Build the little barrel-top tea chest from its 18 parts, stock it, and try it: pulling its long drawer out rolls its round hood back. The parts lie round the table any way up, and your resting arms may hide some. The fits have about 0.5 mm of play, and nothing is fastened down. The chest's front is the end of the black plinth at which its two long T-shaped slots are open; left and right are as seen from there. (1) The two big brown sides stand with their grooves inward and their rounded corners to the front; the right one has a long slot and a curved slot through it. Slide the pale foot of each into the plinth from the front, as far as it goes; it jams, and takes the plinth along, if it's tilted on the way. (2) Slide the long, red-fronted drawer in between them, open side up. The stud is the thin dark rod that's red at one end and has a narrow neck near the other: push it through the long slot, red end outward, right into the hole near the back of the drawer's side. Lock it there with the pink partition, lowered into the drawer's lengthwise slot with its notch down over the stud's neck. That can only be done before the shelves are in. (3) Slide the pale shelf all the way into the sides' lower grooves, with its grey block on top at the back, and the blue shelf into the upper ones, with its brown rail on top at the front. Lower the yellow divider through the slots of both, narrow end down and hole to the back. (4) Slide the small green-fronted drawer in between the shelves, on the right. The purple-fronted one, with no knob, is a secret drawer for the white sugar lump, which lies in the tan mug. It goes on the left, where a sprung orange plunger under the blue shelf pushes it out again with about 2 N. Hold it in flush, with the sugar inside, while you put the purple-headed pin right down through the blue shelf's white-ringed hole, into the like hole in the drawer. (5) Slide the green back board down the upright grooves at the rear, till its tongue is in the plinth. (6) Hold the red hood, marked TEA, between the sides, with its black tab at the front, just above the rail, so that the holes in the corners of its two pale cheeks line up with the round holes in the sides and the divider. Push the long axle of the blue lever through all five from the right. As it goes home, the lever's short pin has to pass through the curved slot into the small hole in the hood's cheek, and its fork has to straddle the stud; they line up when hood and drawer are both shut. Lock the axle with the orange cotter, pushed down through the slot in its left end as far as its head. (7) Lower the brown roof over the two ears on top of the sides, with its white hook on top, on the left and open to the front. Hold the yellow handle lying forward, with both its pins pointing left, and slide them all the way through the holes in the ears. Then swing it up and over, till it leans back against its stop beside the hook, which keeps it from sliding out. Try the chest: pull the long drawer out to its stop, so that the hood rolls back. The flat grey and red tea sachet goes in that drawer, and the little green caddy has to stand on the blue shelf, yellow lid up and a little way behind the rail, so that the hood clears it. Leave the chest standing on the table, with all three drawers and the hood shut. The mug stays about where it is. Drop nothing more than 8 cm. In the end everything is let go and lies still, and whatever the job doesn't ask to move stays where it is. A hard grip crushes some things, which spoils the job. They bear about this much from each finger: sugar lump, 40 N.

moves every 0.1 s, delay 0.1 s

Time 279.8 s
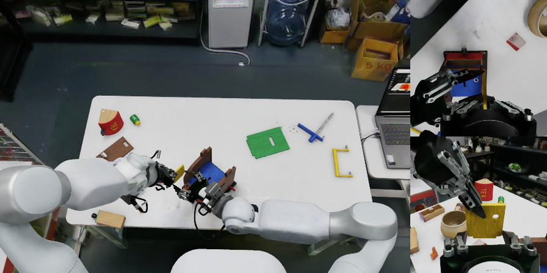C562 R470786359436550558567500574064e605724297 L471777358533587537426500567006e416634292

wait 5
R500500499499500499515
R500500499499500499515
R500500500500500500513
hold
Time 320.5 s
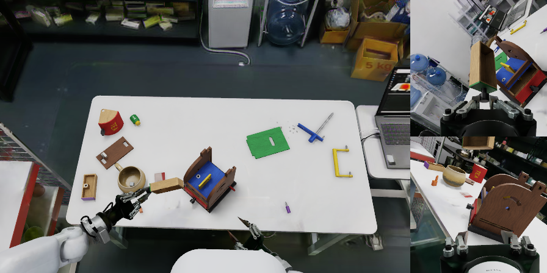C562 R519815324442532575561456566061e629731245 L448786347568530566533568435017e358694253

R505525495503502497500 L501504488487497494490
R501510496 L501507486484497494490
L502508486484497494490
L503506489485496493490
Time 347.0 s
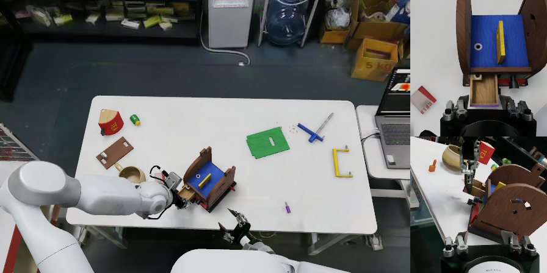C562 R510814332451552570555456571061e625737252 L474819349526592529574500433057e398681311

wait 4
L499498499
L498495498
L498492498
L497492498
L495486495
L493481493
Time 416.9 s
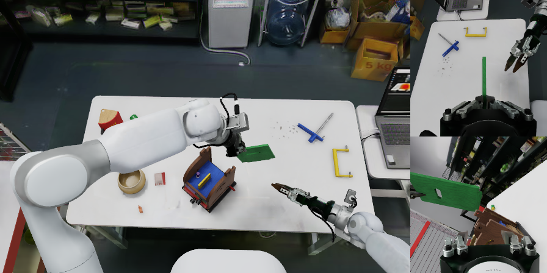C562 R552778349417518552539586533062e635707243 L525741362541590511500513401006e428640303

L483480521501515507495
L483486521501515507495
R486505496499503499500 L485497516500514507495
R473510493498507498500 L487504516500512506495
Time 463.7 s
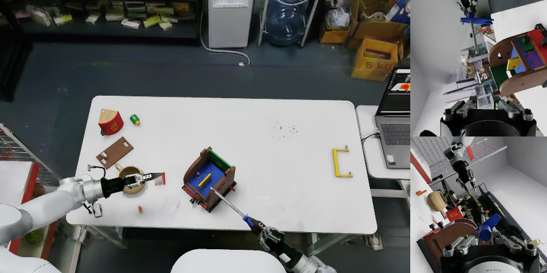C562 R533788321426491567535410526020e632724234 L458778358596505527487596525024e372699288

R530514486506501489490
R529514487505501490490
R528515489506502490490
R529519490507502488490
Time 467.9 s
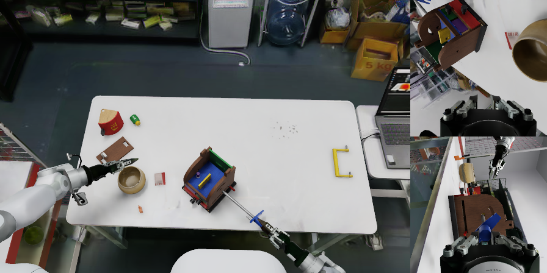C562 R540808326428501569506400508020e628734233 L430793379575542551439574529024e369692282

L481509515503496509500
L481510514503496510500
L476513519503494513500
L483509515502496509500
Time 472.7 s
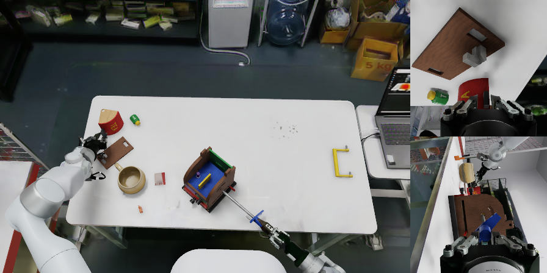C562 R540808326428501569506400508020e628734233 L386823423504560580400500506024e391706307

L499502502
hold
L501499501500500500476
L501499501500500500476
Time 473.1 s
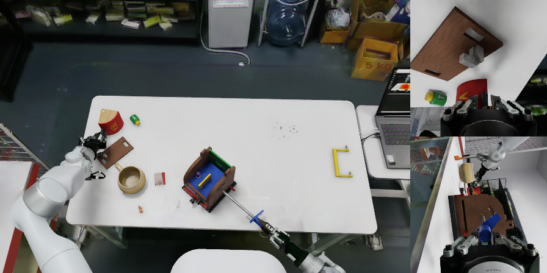C562 R540808326428501569506400508020e628734233 L385824424504560580400499506015e391708308

L501499501500501500487
L501499501500501500493
L500499501500500500493
L500499501500500500493
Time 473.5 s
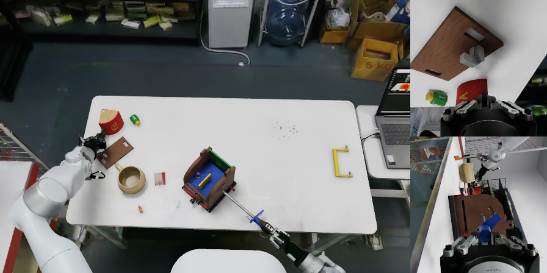C562 R540808326428501569506400508020e628734233 L386824424505560580400499506009e391706307

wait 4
L500487500
L500475500
L498467501
L498467500
L514468487497501493493
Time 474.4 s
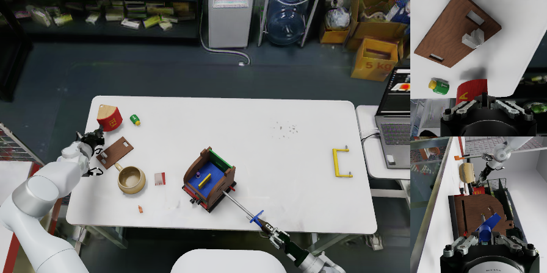C562 R540808326428501569506400508020e628734233 L386813424505560580400499506009e387697305

L528468474495503487493
L534468469494504485493
L535469469494504485493
L536468469494505484493
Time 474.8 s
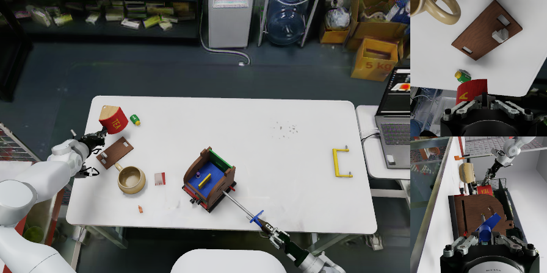C562 R540808326428501569506400508020e628734233 L396803414518565574402517510009e380687297

L536469468494505484493
L530475473495503487493
L527480477496503489493
L526482478496503489493
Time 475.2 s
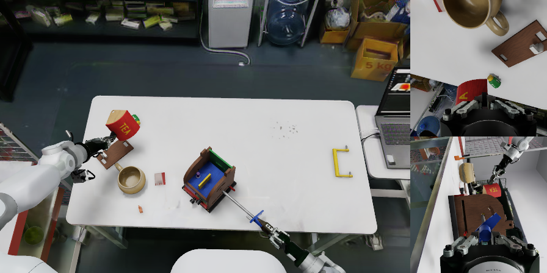C562 R540808326428501569506400508020e628734233 L411791400538566565409539514009e373679286

L514489487498501493493
L515490486498502493493
L521489480496503490493
L524487477495502489493
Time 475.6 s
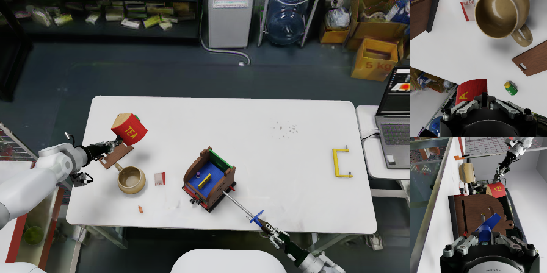C562 R540808326428501569506400508020e628734233 L419786393548564560415551514009e370678281

L525488477495503489493
L527489476496503488493
L524492478496502489493
L525494476495503489493
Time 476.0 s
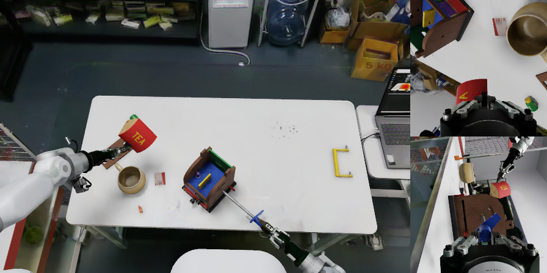C562 R540808326428501569506400508020e628734233 L429782383560559554425564513009e368679276

L527495476495504488493
L525496477495503489493
L524500476495503489493
L527500475495503488493
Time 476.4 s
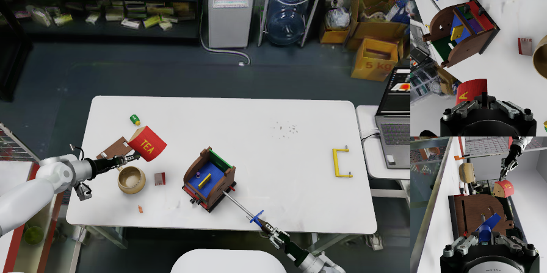C562 R540808326428501569506400508020e628734233 L439780374572552546437576512009e366681274

L525503476495502490493
L526504476495503489493
L527504475495504488493
L524507476495503490493
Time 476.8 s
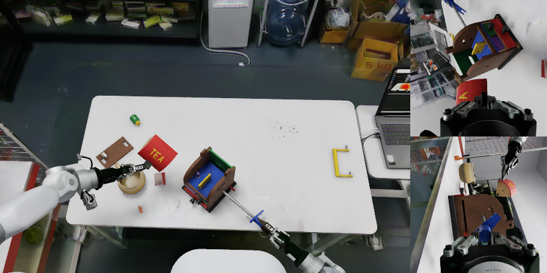C562 R540808326428501569506400508020e628734233 L449781364581543539450586509009e366683275

L525508476495503489493
L527509475494503488493
L525511476494503490493
L525511477495503490493
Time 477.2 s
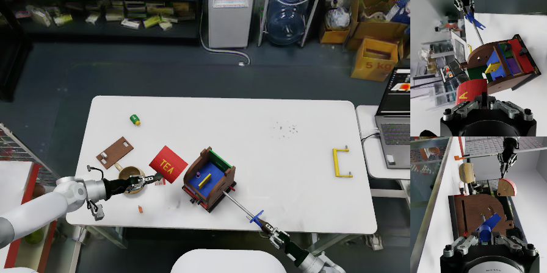C562 R540808326428501569506400508020e628734233 L459783354589533532464593503009e368688280

L526511476495503489493
L523512477495503490493
L514509486497502494493
L511507489497501495493
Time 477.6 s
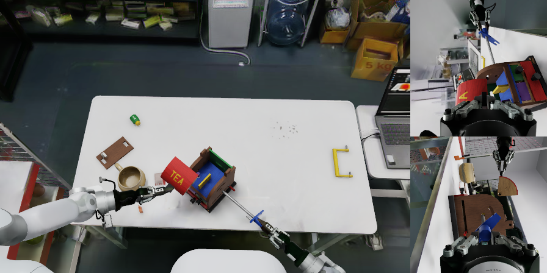C562 R540808326428501569506400508020e628734233 L468786346593523527476597499009e371693285

L512506490497501495493
L512507488498502495493
L509505491499501496493
L507505493498500497493
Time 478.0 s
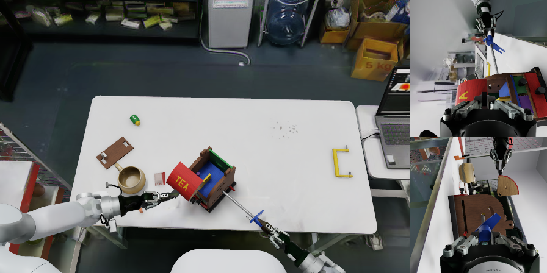C562 R540808326428501569506400508020e628734233 L472788342595518525483598496009e373696289

L506503495498500497492
L506503495499501497493
L505503495
L505503495499501498493
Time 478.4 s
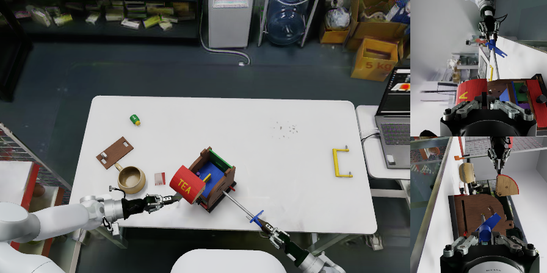C562 R540808326428501569506400508020e628734233 L475790340596514523487599494009e374699291

L505502495e507502509
L503502497e506501508
L500502498
hold
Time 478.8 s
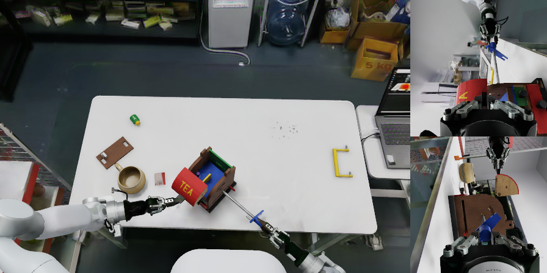C562 R540808326428501569506400508020e628734233 L476791338597513522488599494009e376699293

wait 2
L501499498500499499492
L503499495
L502500495
L500501497
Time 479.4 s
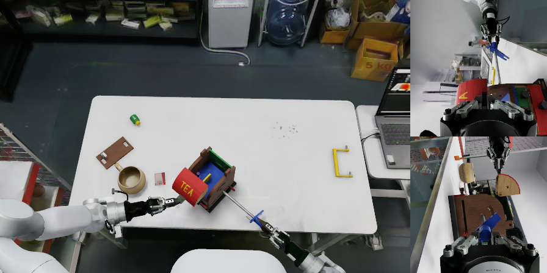C562 R540808326428501569506400508020e628734233 L477790338597512523489599494009e376699293

L499502499
L500502499
L500502498
L500501499
L500501499
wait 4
L501502501
L502504502
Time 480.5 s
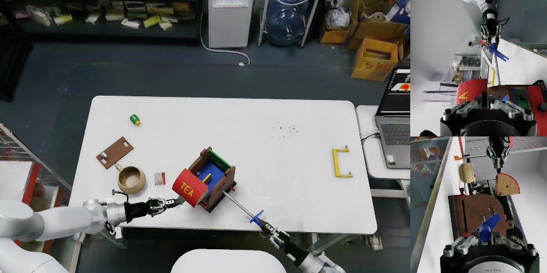C562 R540808326428501569506400508020e628734233 L477791337596512523489599493009e376700293

L503504504
L504503505
L504503505
L504503505
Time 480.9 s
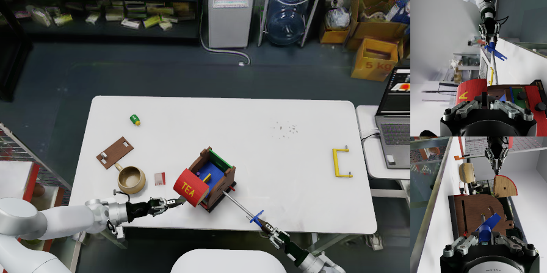C562 R540808326428501569506400508020e628734233 L478793338596513523489599493009e377701295

L504501502e508498510
L504500500e507496509
L502501499499502500493
L501501503499502498492
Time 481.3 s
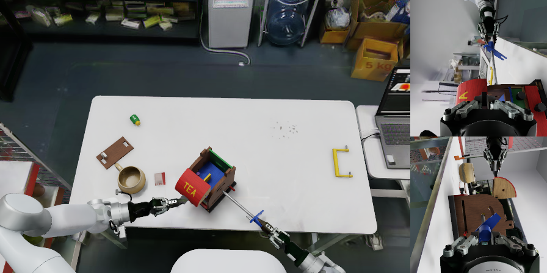C562 R540808326428501569506400508020e628734233 L479793339597512523489599493009e380701297

L500501506499503498492
L500503505498504498493e512504513
L501502506e511503512
L501506504
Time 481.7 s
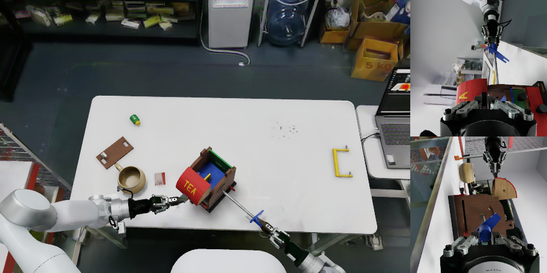C562 R540808326428501569506400508020e628734233 L479794341598510519492599491009e383703301

L501505502
L502504503
L501501503
L501499502
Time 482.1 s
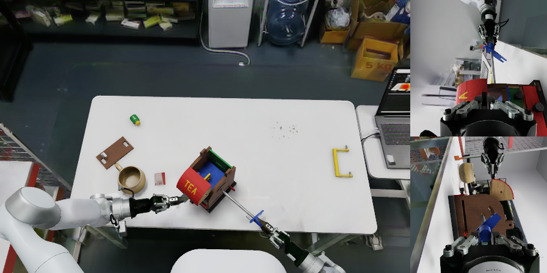C562 R540808326428501569506400508020e628734233 L479796341598510519491599491009e384704302

L501498502
L501498501
L501498501
L501498502
L501499501
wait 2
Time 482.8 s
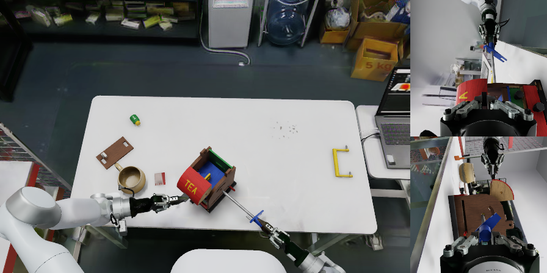C562 R540808326428501569506400508020e628734233 L480796341598510518491599491009e385704303

hold
L500500501
L500500501501500499493
L504505504
L507511507
L508512509
L507512509
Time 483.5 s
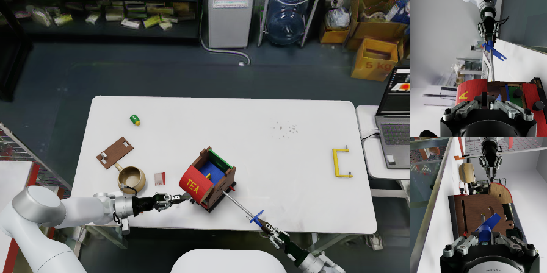C562 R540808326428501569506400508020e628734233 L482798344598509519492599492009e388707305

L507512509
L507511508e514508511
L505507506e512505509
L503508503
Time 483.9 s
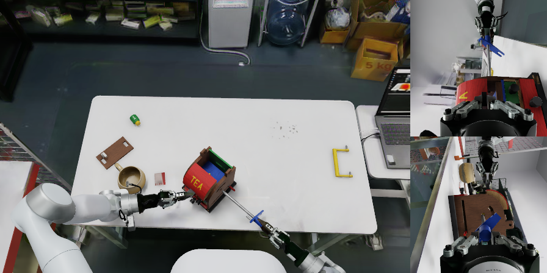C562 R540808326428501569506400508020e628734233 L485802347598509518493599492009e392711308

L501508503
L503507503
L503504503
L502503503
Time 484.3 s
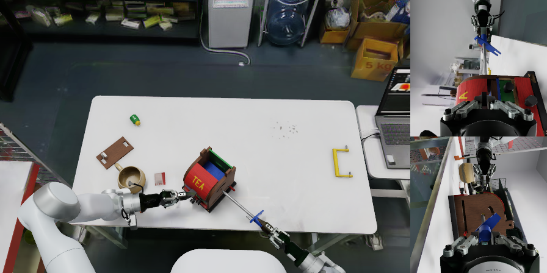C562 R540808326428501569506400508020e628734233 L486805348598509518492599492009e394713309

L501503502
L502503503
L503503503e508501506
L502502502e507500505
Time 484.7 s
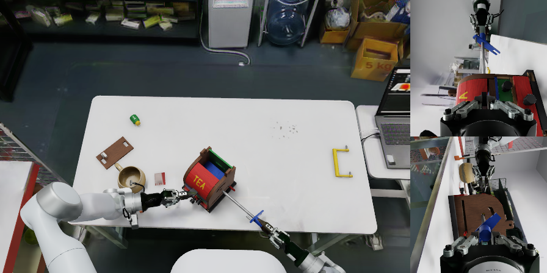C562 R540808326428501569506400508020e628734233 L487806349598509519493599492009e396714310

L500502499
L498500500
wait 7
R499500501
R498499502499499502490
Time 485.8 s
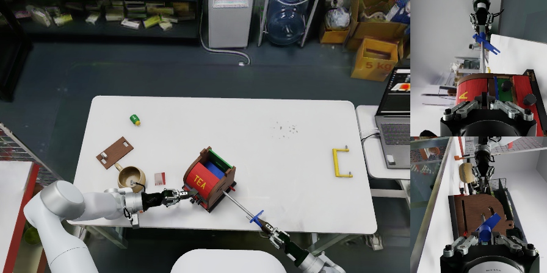C562 R540808326428501569506400508020e628734233 L487806350598509519492599492009e397714311

R499498502
R501499502
hold
hold
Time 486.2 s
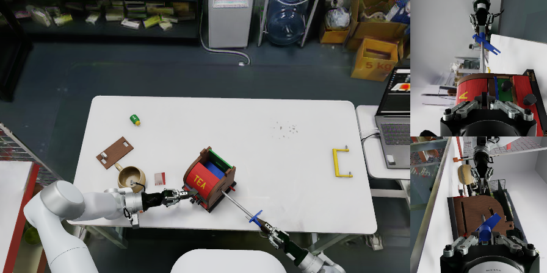C562 R540808326427500568508401509020e628734234 L487806350598509519492599492009e397714311

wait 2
R499500503
R497500505
R495500506
R494500506
R494499506
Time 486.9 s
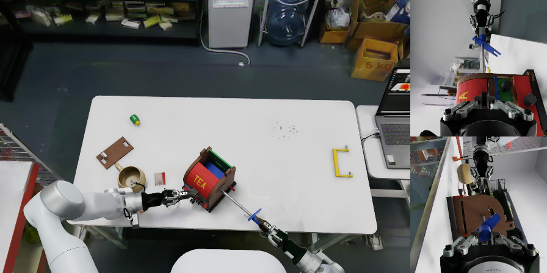C562 R538808328427500568508401509020e627735234 L487806350598509519492599492009e397714311

R494499505
R494500505
R494500505
R494500505
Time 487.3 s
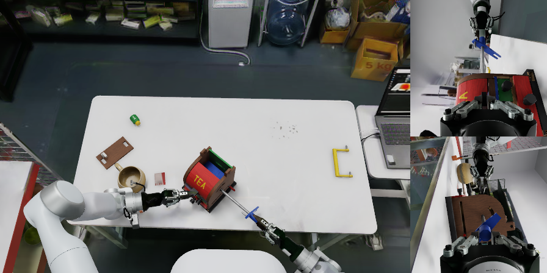C562 R536808330427500569508401509020e627737235 L487806350598509519492599492009e397714311

R494500505
R496500504
R498500502
hold
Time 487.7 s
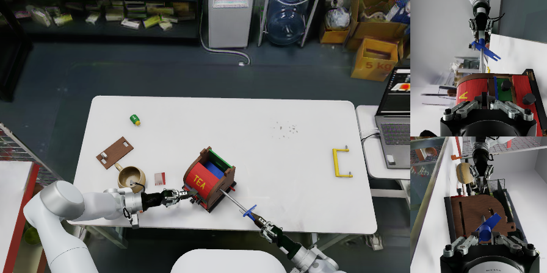C562 R534808331427500569508401509020e626738235 L487806350598509519492599492009e397714311

hold
R495500505
R490499509
R488499510
R488499510
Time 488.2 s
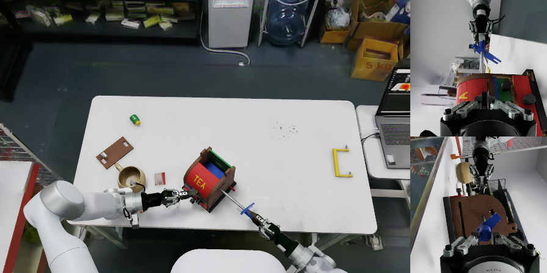C562 R531808334427500569508401509020e625740236 L487806350598509519492599492009e397714311

R488500510
R488499510
R488499510
R488500510
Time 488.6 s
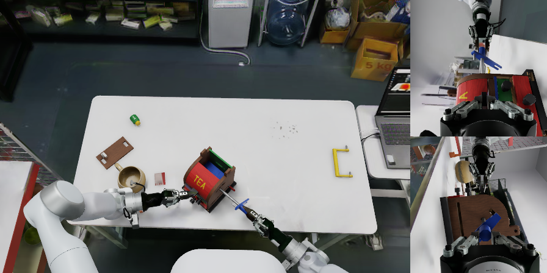C562 R526808339427500569508401509020e623743238 L487806349598509519492599492009e397714311

R489500510
R489499510
R493499506
R495500505
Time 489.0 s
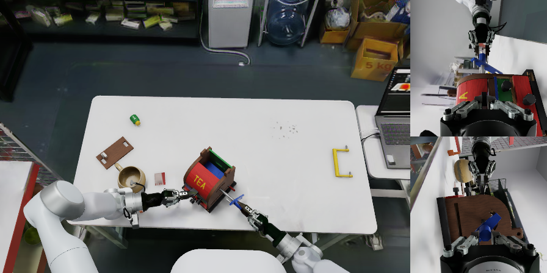C562 R522808342427500569508401509020e621746240 L487806349598509519492599492009e397714311

R494500505
R494500506
R495500504
R496500504
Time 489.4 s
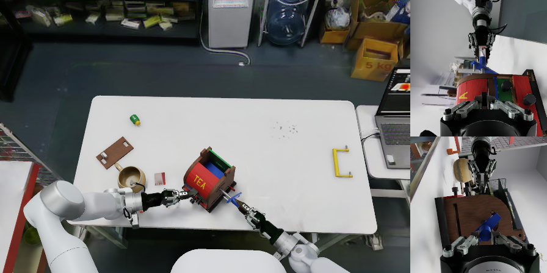C562 R521808344427500569508401509020e620748241 L487806349598509519492599492009e397714311

R496500503
R496499503
R497500503
R498500502
